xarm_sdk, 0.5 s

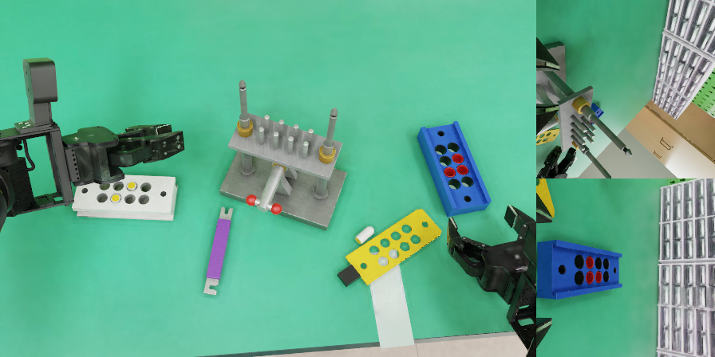R 498 -276 32, 93 15 -34, 16 -99 0, 85. L 580 165 153, 38 -88 -30, -66 -48 58, 32. Camera 150 52 831, 47 -2 -88, -5 -100 0
right.set_servo_cartesian([497.5, -275.9, 32.2, -179.3, -69.8, 8.6])
right.set_gripper_position(672)
left.set_servo_cartesian([579.6, 165.2, 152.7, 117.1, -49.6, 2.3])
left.set_gripper_position(251)

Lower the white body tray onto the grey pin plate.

right.set_servo_cartesian([497.5, -275.8, 32.2, -179.3, -69.8, 8.5])
right.set_gripper_position(680)
left.set_servo_cartesian([596.1, 219.9, 140.6, 152.7, -44.1, -44.2])
left.set_gripper_position(388)
